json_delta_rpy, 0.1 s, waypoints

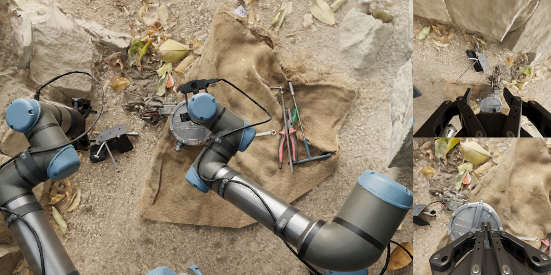R 574 -3 135, 13 0 -99, 0 -100 0, 8. L 593 314 280, 1 -22 -98, 95 -29 7, 80. Camera 352 33 1439, 11 -3 -99, -25 -97 0

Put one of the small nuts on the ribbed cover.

{"right": {"position": {"x": -0.1, "y": -0.1, "z": 1.6}, "grip": 0.19}, "left": {"position": {"x": -5.3, "y": -0.8, "z": 4.0}, "rotation": {"roll": -0.1, "pitch": -2.2, "yaw": -6.8}, "grip": 0.80}}
